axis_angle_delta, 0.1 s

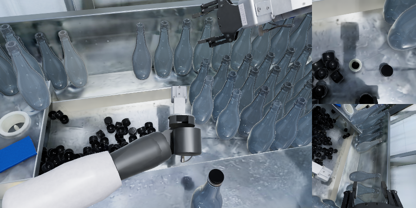R 568 -154 425, 43 74 -52, 64 15 75, 48. L 493 -102 39, 37 -7 -93, -18 -98 0, 28. Camera 107 26 746, 63 -11 -77, -16 -99 0

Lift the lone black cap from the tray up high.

right position: -4.3 1.7 -2.4; rotation: 0.54 -0.67 0.52 12.5; gripper: 4.8
left position: -0.1 0.4 4.5; rotation: -0.62 -0.45 -0.64 4.5; gripper: 0.0
